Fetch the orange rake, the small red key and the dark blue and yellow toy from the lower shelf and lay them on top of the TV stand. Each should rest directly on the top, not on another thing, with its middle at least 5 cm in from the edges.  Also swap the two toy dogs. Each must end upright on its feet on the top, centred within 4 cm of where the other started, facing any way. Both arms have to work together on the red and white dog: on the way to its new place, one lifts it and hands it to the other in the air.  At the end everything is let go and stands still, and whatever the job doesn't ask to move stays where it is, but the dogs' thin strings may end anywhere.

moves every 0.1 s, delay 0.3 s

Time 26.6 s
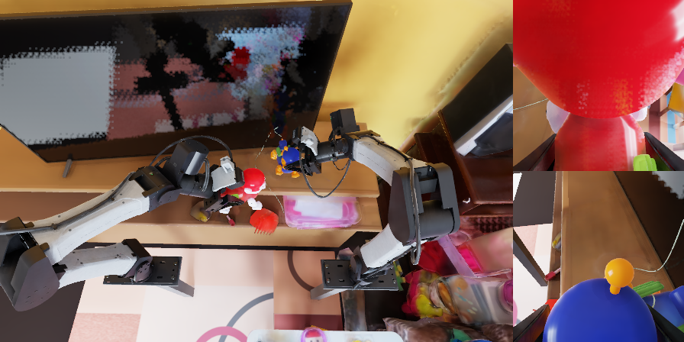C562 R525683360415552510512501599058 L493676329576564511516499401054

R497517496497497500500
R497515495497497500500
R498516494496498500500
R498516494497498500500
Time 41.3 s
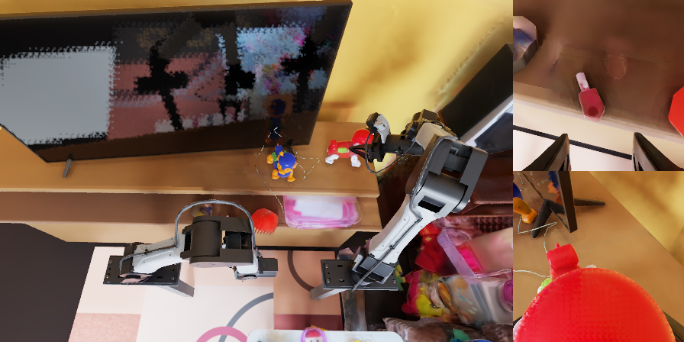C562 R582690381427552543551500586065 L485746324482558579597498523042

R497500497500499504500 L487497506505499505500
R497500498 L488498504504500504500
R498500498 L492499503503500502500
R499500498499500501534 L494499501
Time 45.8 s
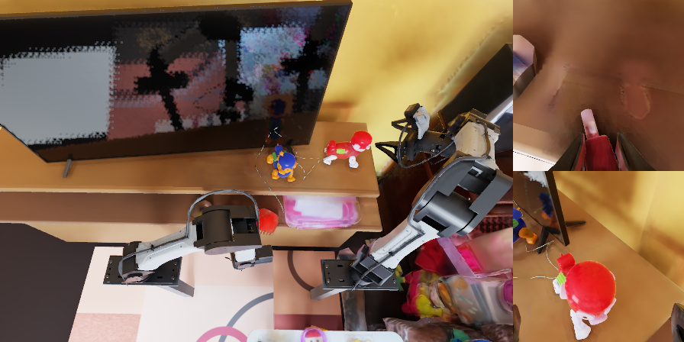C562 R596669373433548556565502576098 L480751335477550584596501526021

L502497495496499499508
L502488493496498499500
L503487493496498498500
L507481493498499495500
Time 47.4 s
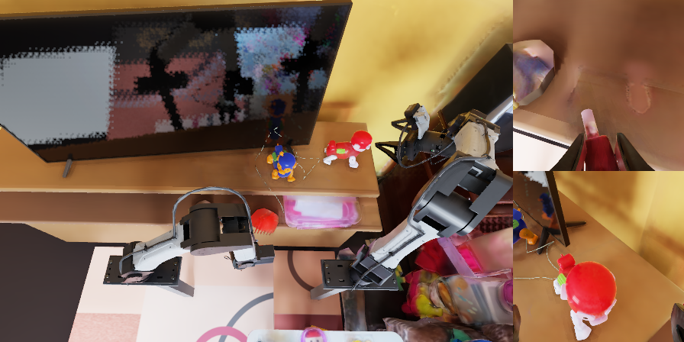C562 R596669373432548556565502576098 L479745331474557578596504529021

L506483501505501497500
L506483501505502497500
L505485502505502497500
L502489502504501499500
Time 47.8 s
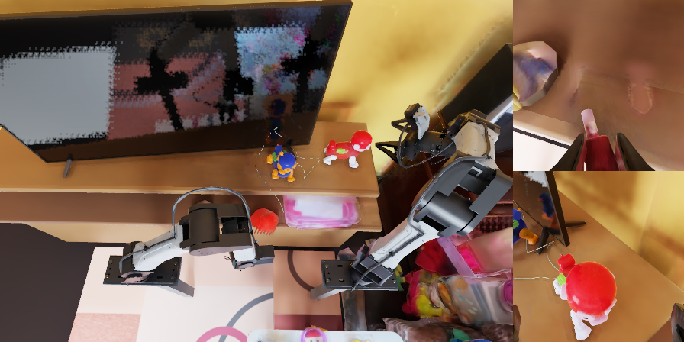C562 R596669373432548556565502576098 L479744331474556578596505529021

L501494502503501500500
L500497502
L500499501
hold
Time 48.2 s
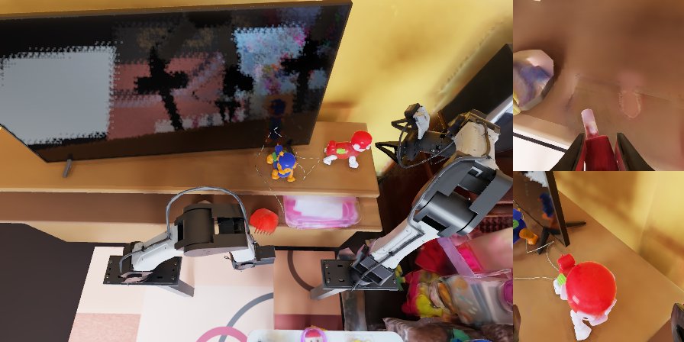C562 R596669373432548556565502576098 L480741331476555580596501528021

hold
hold
L495485503500503500500
L490469506500507500500
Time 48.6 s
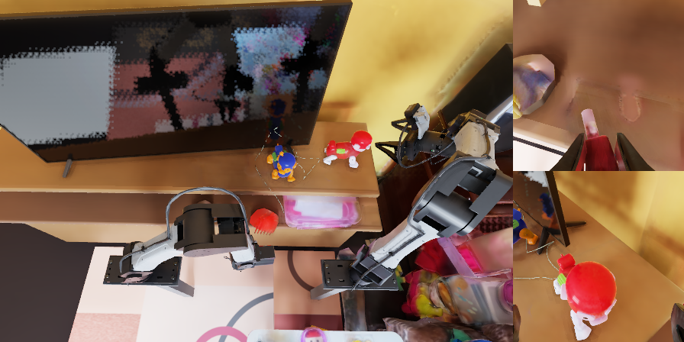C562 R596669373432548556565502576098 L480740331476554581596501527021

L488453510500510501500
L486447513500512504500
L483449514499512507500
L482451514499513508500
L478464519499509508500
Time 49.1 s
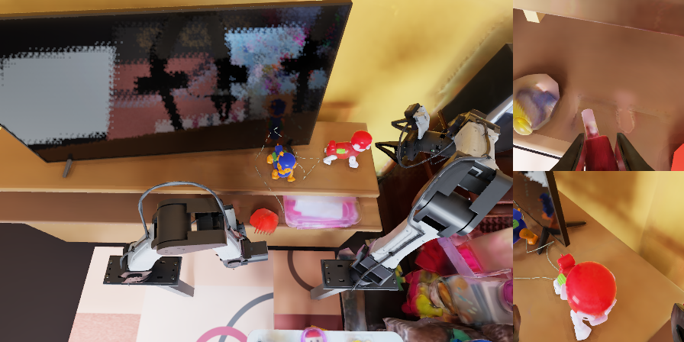C562 R596669373432548556565502576098 L478729332485554583598495521021

L473476522498506509500
L471488521496504510500
L468495520495503510500
L468498521495502508500
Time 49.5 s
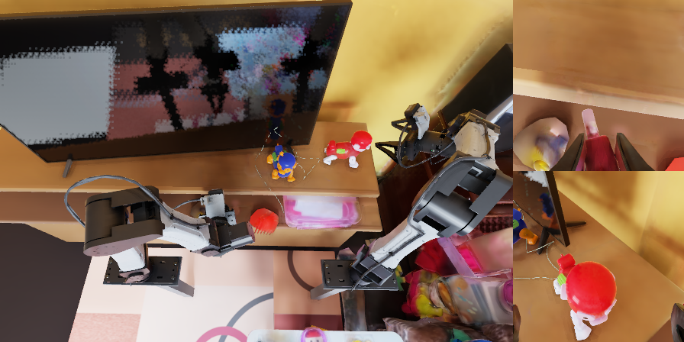C562 R596669373432548556565502576098 L472711339493552585599492513021

L465501521495501507500
L477504513494503507500
L478504512494503506500
L476504516495502504500
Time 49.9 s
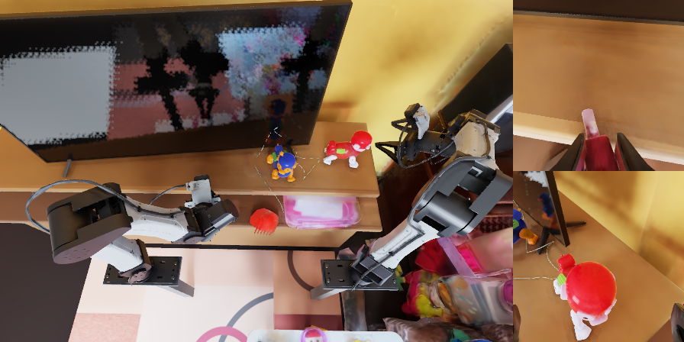C562 R596669373432548556565502576098 L461706347488551585598495517021

L469502520495501503500
L479505513495503504500
L480507513494504504500
L477508516495503503500
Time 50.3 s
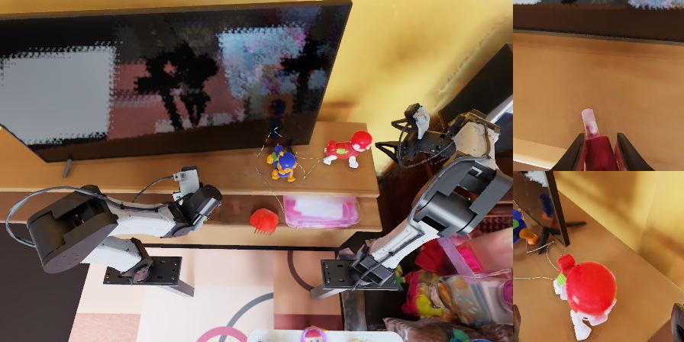C562 R596669373432548556565502576098 L451705353483551584598497521021

L470507520495502502500
L473512519495503502500
L478517516494505502500
L484522512493506503500
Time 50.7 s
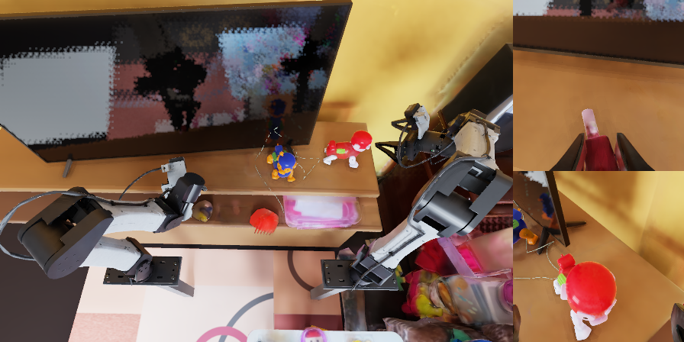C562 R596669373432548556565502576098 L441704359479551583597498526021

L488523508492506502500
L494519506493506501500
L498519504494505501500
L500520503495505500500
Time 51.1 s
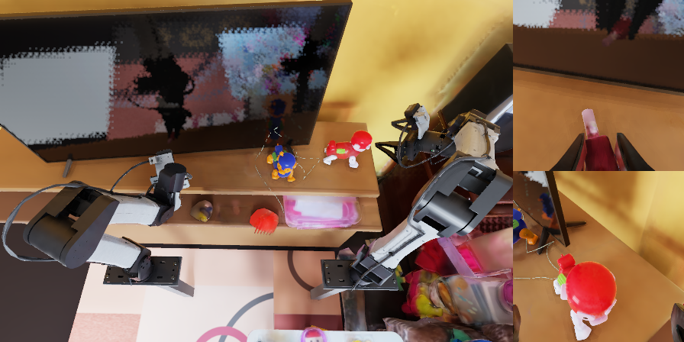C562 R596669373432548556565502576098 L432705366476551583596498529021

L499521502495504500500
L498520501495503500500
L499519500495503500500
L500518500496503500500
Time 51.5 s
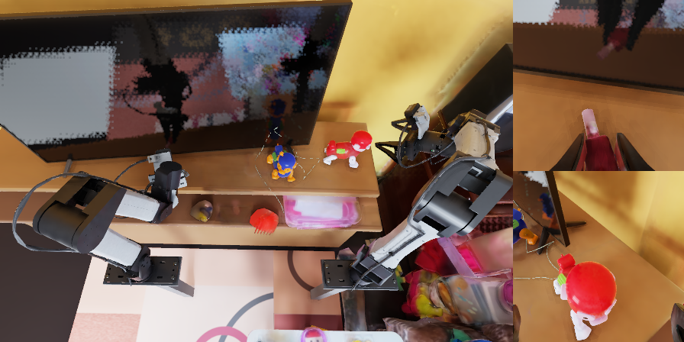C562 R596669373432548556565502576098 L430708368477552582596499527021

L501519499496503500500
L502518498495504500500
L501515498495503500526
L502511499496503499526
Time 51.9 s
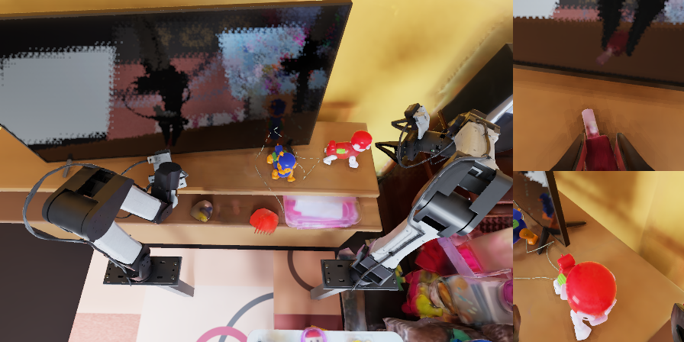C562 R596669373432548556565502576098 L429711368477552582596499528021

L502510499496503499514
L502510499496503499500
L502510499496503499500
L502509499497503500500
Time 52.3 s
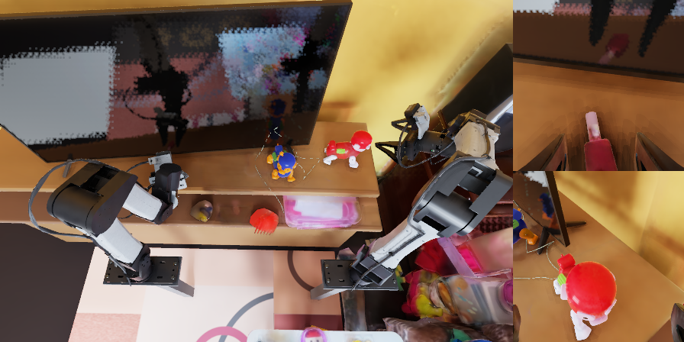C562 R596669373432548556565502576098 L429712368477552582596500527046

L502506500
L501504499
L501504499
L501504499
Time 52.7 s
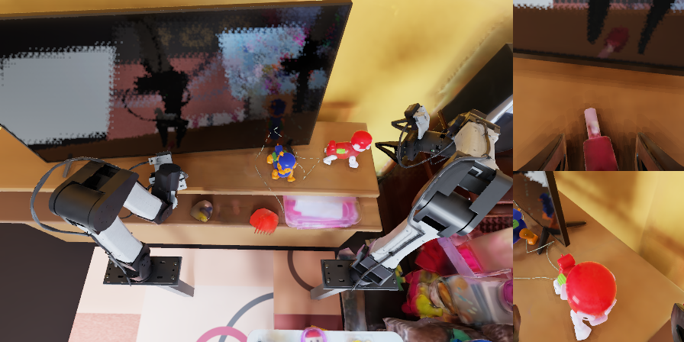C562 R596669373432548556565502576098 L429714368478554581597500526046

L501504499
L501504499
L501504499
L501504499
L502490495499500500500
L502477491
L513470484504502500500
L525467483509504499500
L521476485509502499500
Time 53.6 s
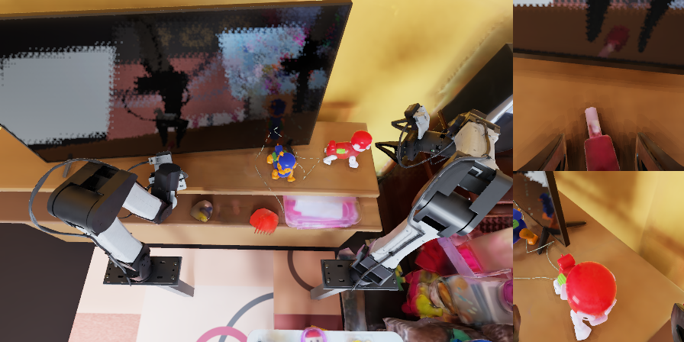C562 R596669373432548556565502576098 L428714367478556580597502525046

L519485483509499499514
L522493481509500500514
L524496478509500500507
L523497479511500499515
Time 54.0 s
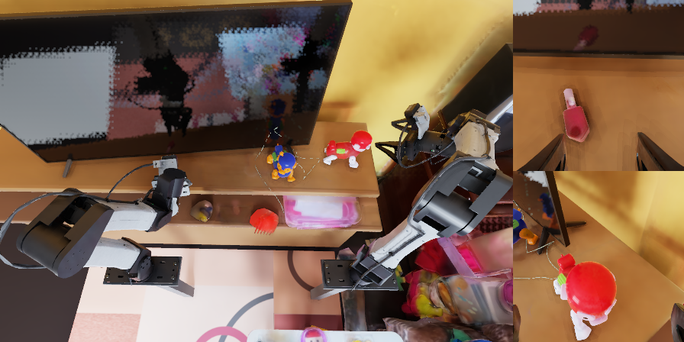C562 R596669373432548556565502576098 L436707361485555582599502516050

L523500478511499499515
L520503478509498500507
L518506479508497499515
L517508480508497497515
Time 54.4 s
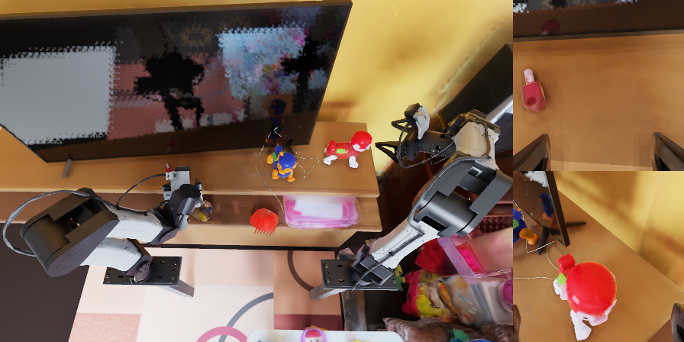C562 R596669373432548556565502576098 L447709353494550587600503506071

L519510479508497495507
L511516484505494494509
L504521491502491492509
L502526495500489491505
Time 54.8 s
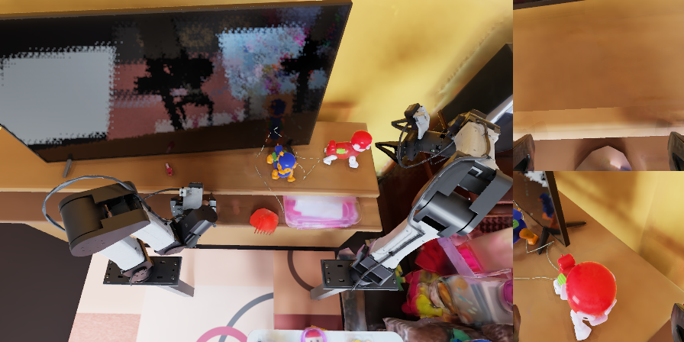C562 R596669373432548556565502576098 L455715344498548588600507499088

L502529496499487490500
L503529498499486489500
L502527500500486489500
L503521500500488490500
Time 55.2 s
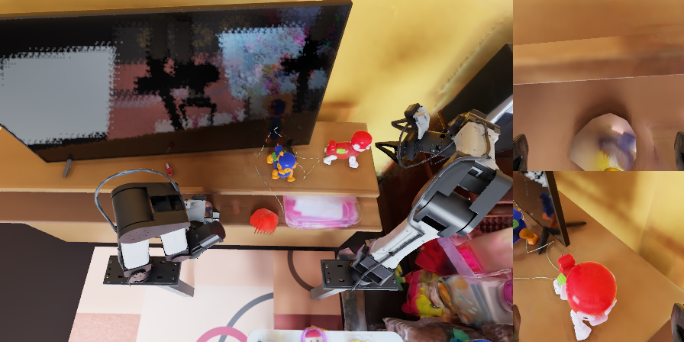C562 R596669373432548556565502576098 L454726338492553585599510502097

L504517501501489491500
L505514502502490492500
L506513503502491493500
L505510502502493493500
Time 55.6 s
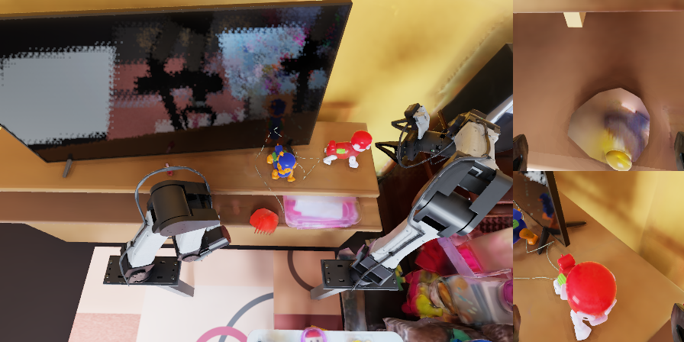C562 R596669373432548556565502576098 L452737337484558580599508514097

L506507503503494494500
L505505503503495495500
L506505504503495495500
L505504503503495496500
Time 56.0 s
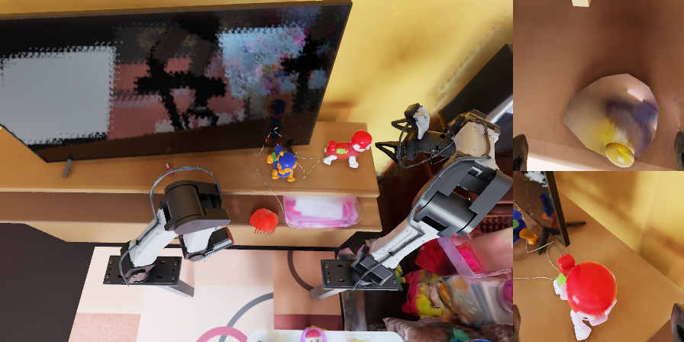C562 R596669373432548556565502576098 L452742336480560577598506520097

L504505503503495496500
L504502504504495496500
L505499504504496496500
L505497505504497497500
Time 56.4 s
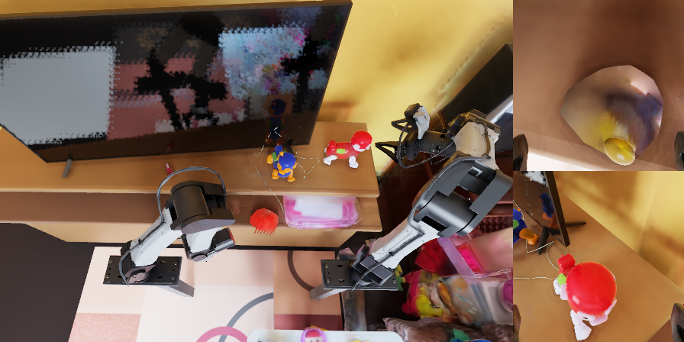C562 R596669373432548556565502576098 L452745336479562576597505523097

L505496505504498497500
L506496505504498497500
L505496505504498498500
L504496505504499498500
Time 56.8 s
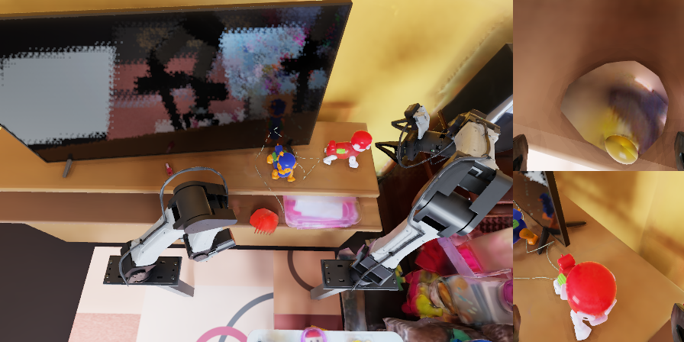C562 R596669373432548556565502576098 L452746335478562575597504525097

L502496504504499499500
L500496502503499500500
L500497502
L501498501
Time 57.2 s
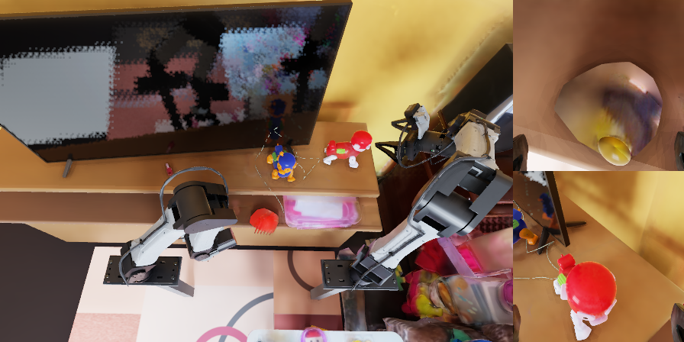C562 R596669373432548556565502576098 L453746336478562575596502526097

hold
hold
hold
hold
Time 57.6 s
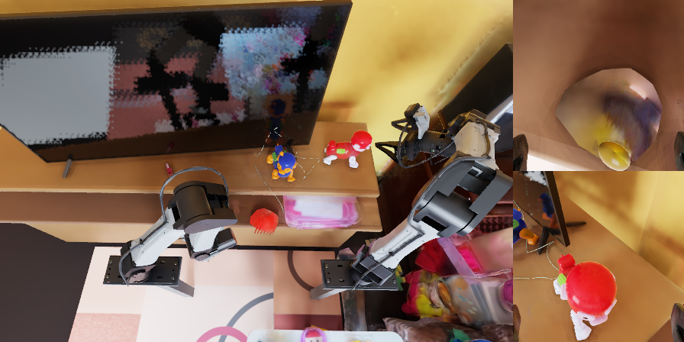C562 R596669373432548556565502576098 L453746336477560577596501528097

L500505505500502500500
L499510511500504500500
L493514514498506503500
L486517513496507508500
L486516511494508510500
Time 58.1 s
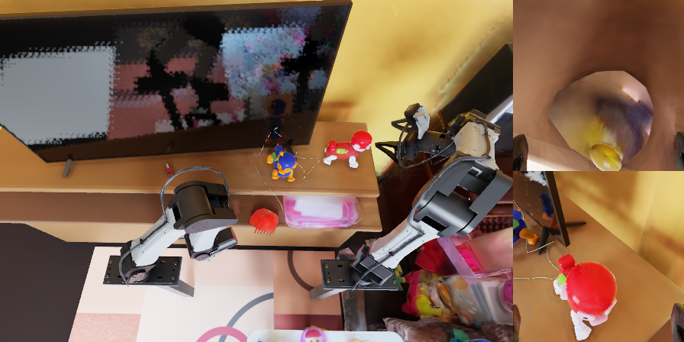C562 R596669373432548556564502576098 L455746338480559578596495528097

L488516509493508510500
L492517503492508508500
L495517498493507507500
L497514495494505505500
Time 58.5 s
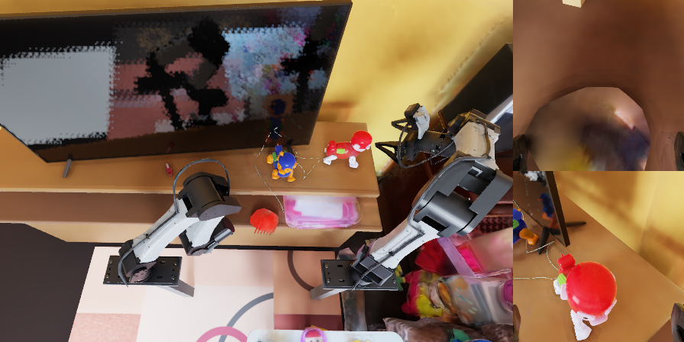C562 R596669373432548556564502576098 L454749345482557581596493526097

L500509497496504503500
L500508497496503501494
L500508496495503500494
L501508496495503500488
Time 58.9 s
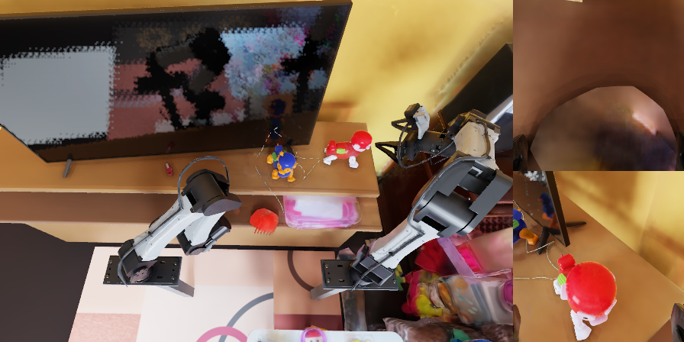C562 R596669373432548556564502576098 L452751346482557580597500523097

L501508496495503500488
L501508496495503500488
L500508496495502500488
L500507496496502500494
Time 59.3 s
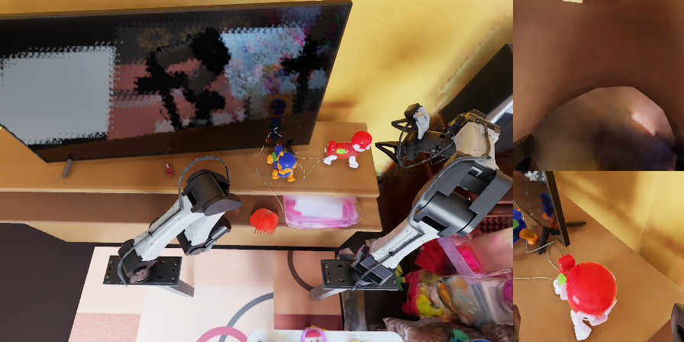C562 R596669373432548556564502576098 L452751346482557580597500522086

L500507496496502500494
L502500493496500500494
L503492489496498500504
L507483484497498499500
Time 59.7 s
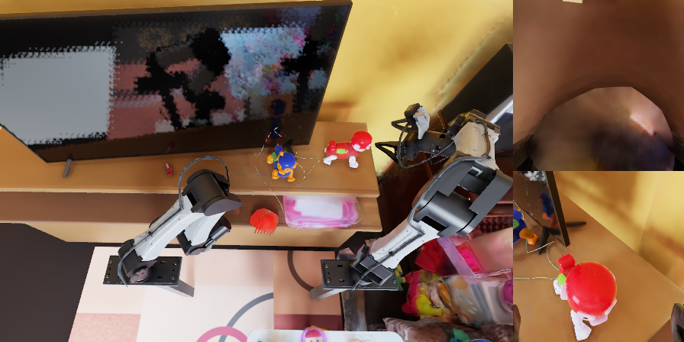C562 R596669373432548556564502576098 L452751346482557580597500522085

L513477483499499496500
L518468482502501493500
L519459481505502491500
L515467489507500491500
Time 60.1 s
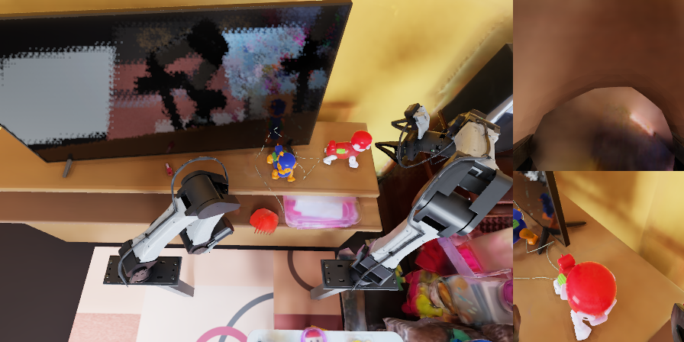C562 R596669373432548556564502576098 L452750342477561576597508522085

L509478497507498491500
L502487502506497494500
L500488503506497497500
L500488503506498497500
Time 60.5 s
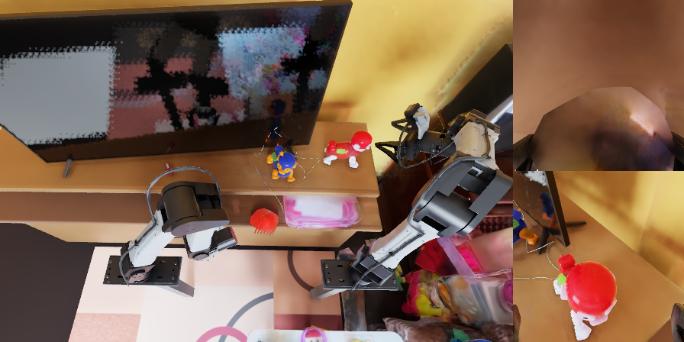C562 R596669373432548556564502576098 L456743335483563575598506518085

L502488504506498497500
L501489503505499498500
L500492502504499499500
L498496501
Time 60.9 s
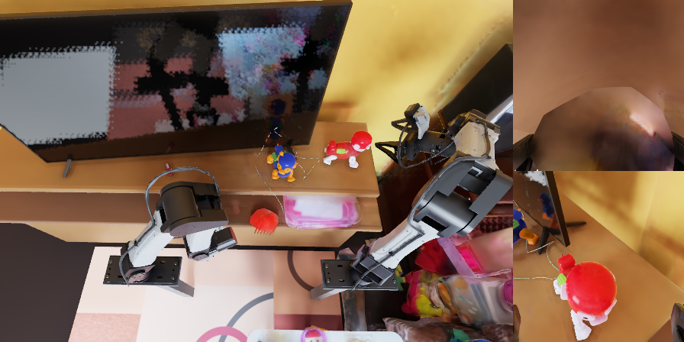C562 R596669373432548556564502576098 L456742335482563576598503520085

L498498500
hold
hold
hold
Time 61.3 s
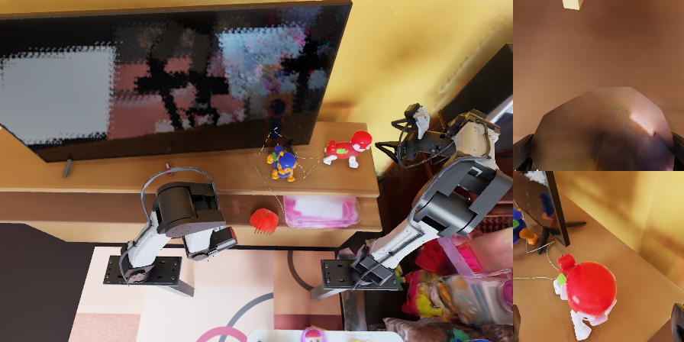C562 R596669373432548556564502576098 L456740336483560578598501521085

hold
L505486499
L509472499500502500500
L522458497501506496500
L527454493501509496500
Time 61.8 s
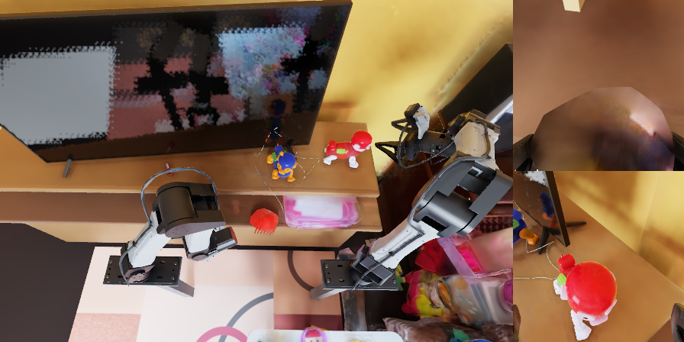C562 R596669373432548556564502576098 L455739336482560578598502521085

L525452495501511497500
L525450502501510496500
L514455519501507498500
L506461532500504499500
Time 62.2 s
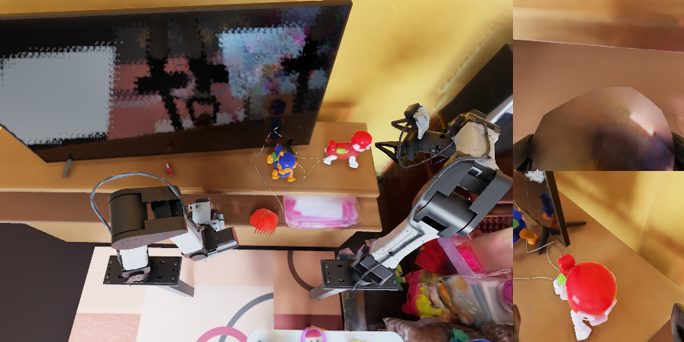C562 R596669373432548556564502576098 L459725333487560579599503514085

L495474540498501503500
L493483540497501504500
L494488539497501504500
L494491540497501502500
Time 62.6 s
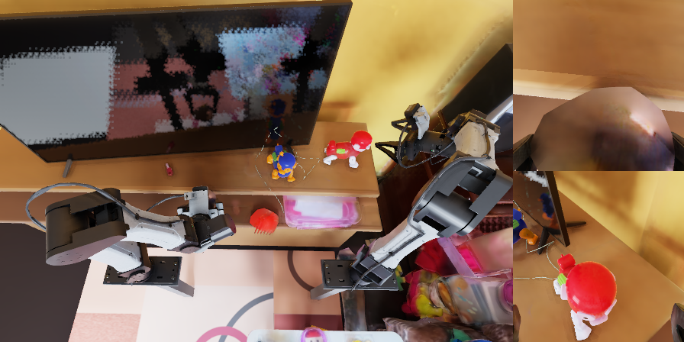C562 R596669373432548556564502576098 L460711339491558581599498513085

L494492542497500501500
L494494543497500501500
L496502539497500501500
L497508534497501501500
